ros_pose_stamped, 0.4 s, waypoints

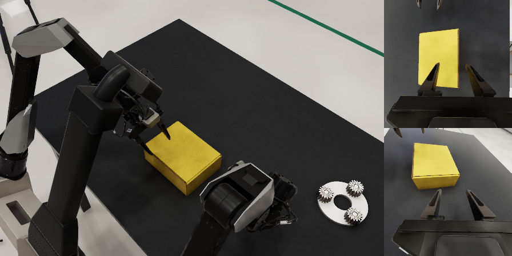R 365 -176 91, 29 88 -37, 95 -24 18, 60. L 282 24 129, 14 -66 -74, -98 0 -18, 59. Camera -106 -516 964, 45 47 -76, 72 -69 0
right_pose: {position: {x: 0.3646, y: -0.1764, z: 0.0906}, orientation: {x: -0.621, y: -0.548, z: -0.484, w: 0.283}}
right_gripper: {position: 0.0597}
left_pose: {position: {x: 0.2819, y: 0.0239, z: 0.1286}, orientation: {x: 0.638, y: -0.681, z: 0.309, w: 0.185}}
left_gripper: {position: 0.0592}

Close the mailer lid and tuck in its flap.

right_pose: {position: {x: 0.3642, y: -0.1764, z: 0.0904}, orientation: {x: -0.621, y: -0.548, z: -0.484, w: 0.283}}
right_gripper: {position: 0.0598}
left_pose: {position: {x: 0.2806, y: 0.0381, z: 0.1504}, orientation: {x: 0.636, y: -0.679, z: 0.317, w: 0.185}}
left_gripper: {position: 0.0597}
